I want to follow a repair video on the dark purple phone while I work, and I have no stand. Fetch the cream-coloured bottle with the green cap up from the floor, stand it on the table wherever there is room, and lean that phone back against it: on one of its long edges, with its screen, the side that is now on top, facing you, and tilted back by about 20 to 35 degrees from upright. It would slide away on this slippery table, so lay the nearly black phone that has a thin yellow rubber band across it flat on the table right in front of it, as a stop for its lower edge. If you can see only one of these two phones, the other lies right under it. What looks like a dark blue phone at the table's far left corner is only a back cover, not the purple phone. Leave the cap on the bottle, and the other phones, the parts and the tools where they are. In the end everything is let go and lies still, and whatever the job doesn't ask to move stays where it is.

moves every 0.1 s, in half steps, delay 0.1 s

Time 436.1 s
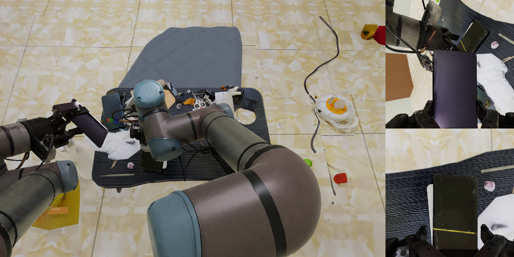C563 R475733351496600503400496509088 L428694352556558559460582458071

R499508496
R499506496
R500504497499500501460
R500502497499500501460
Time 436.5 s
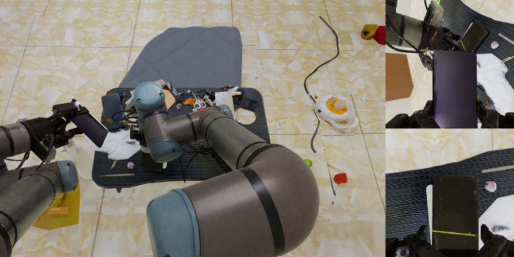C563 R475735351496600503400496509088 L428694352556558559460582458071

R500502497500500500460
hold
R501500499500500500460
R501498499500500500460
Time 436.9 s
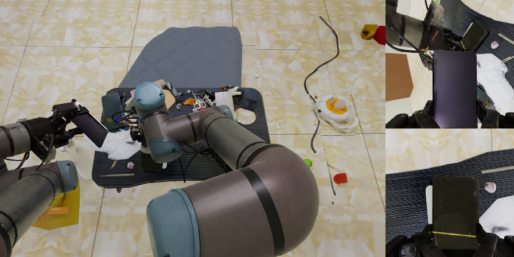C563 R474735350496600503401495509074 L428694352556558559460582458071

R501498499500500500460
R501498499499500499460
hold
hold
hold
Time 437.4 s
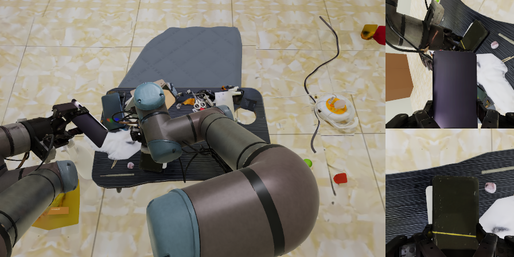C563 R474735350496600503400496509074 L428694352556558559460582458071

hold
R501488501
R501478501
R523454494500512500490
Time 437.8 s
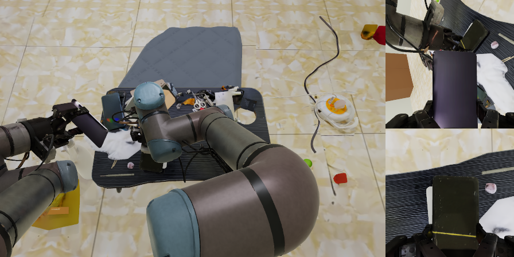C563 R474735350496600502400496509074 L428694352556558559460582458071

R542430486500520500490
R572410476500536500490
R598400462500546500490
R598408462500546500490
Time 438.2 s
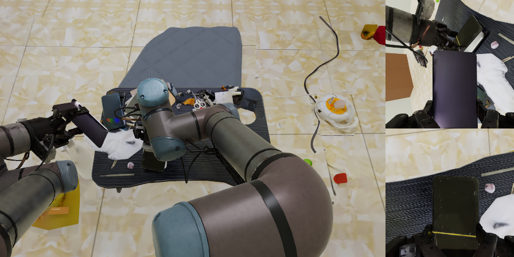C563 R479728348496600502401496516074 L428694352556558559460582458071

R592420465500542500490
R565444475500530500490
R541464485500520500490
R523478492500510500490
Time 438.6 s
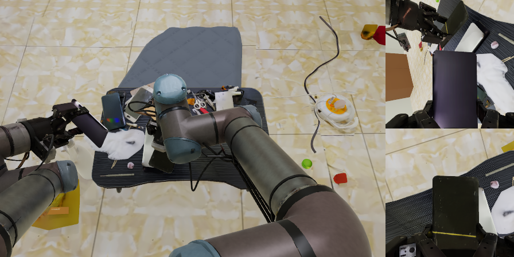C563 R489719344496600502405496532074 L428694352556558559460582458071

R511488497
R507492499
R503496500
R503496500
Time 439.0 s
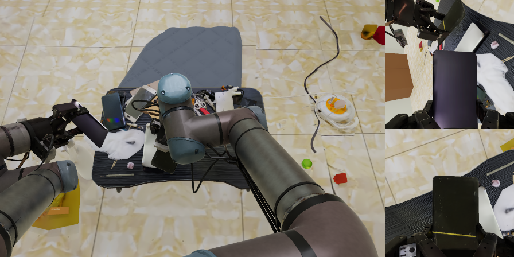C563 R491717343497600502407496536074 L428694352556558559460582458071

hold
hold
hold
hold
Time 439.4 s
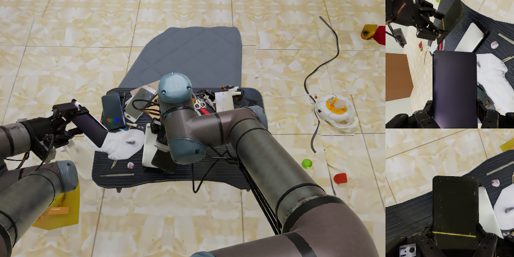C563 R492716343497600502407496536074 L428694352556558559460582458071

hold
R501504501500504500490
R507508499500512500490
R516516499499526499490
R527524496499542499490
R538532493499560499490
R548540489497574500490
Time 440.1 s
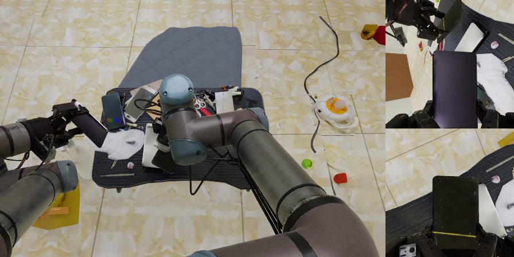C563 R493717343497600503409496542074 L428694352556558559460582458071

R555546487496586499490
R561550485496596499490
R564554482496602499490
R565554478496606499490
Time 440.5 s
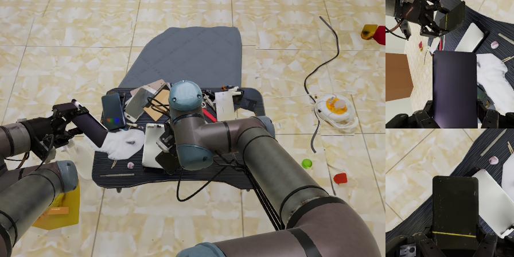C563 R500723342498600502431497572073 L428694352556558559460582458071

R564554476496604499490
R559550475497600500490
R554546475497592500490
R547540476497582500490
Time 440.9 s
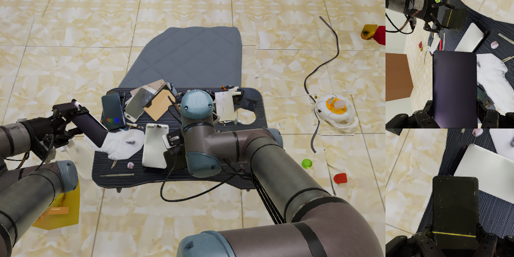C563 R507729339499600501467499594073 L428694352556558559460582458071

R538532479499568499490
R528524483499550499490
R518516490499532499490
R511510494500518500490
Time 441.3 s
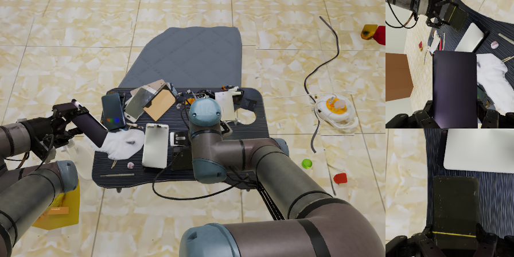C563 R512733337500600500496500600073 L428694352556558559460582458071

R506506497500510500490
R503504500
hold
hold
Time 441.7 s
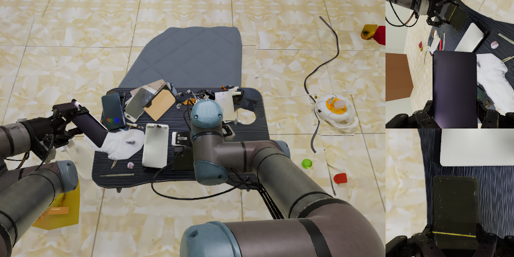C563 R513733336500600500502500600073 L428694352556558559460582458071

hold
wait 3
R499508499
R499514499
R499522499
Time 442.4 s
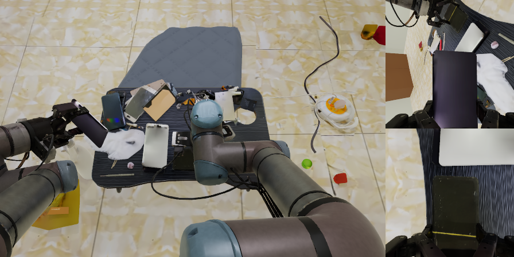C563 R514734336500600500503500600073 L428694352556558559460582458071

R499526499
R499528499
R499530499
R499528499
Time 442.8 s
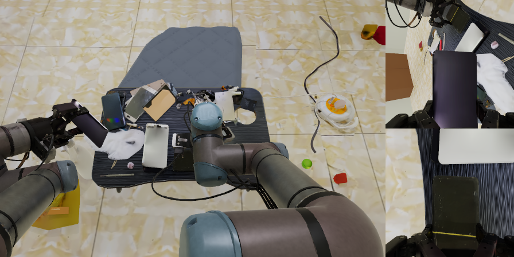C563 R514736336500600500503500600073 L428694352556558559460582458071

R500524500
R500516500
R500510500
R500506500500500500515
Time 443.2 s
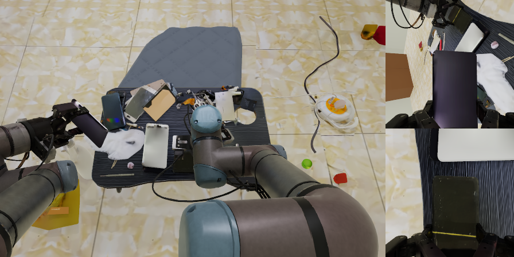C563 R514740336500600500503500600073 L428694352556558559460582458071

R499502499500500500515
R499502499500500500515
R499500499500500500515
R500500500500500500514
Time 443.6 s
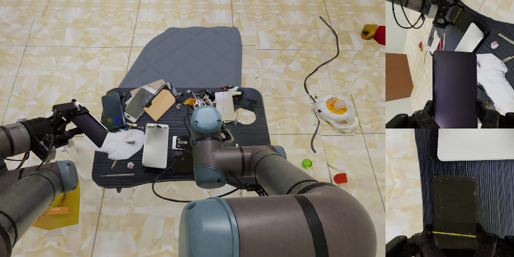C563 R514740336500600500503500600081 L428694352556558559460582458071

hold
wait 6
R500488500
R501476501
R525450503
